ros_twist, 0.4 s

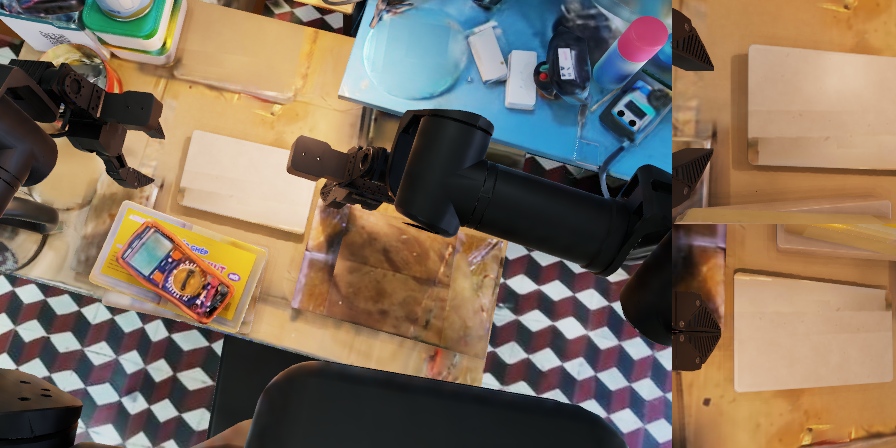R 358 83 74, 3 36 -93, 100 -6 1, 0. L 372 398 72, 0 -18 -98, -100 2 0, 73. Camera 153 40 921, 18 3 -98, 16 -99 0

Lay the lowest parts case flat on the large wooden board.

right_twist: {linear: {x: 0.014, y: -0.005, z: 0.000}, angular: {x: 0.00, y: 0.00, z: 0.00}}
right_gripper: {position: 0.000}
left_twist: {linear: {x: 0.004, y: -0.015, z: -0.004}, angular: {x: 0.00, y: 0.00, z: 0.00}}
left_gripper: {position: 0.072}
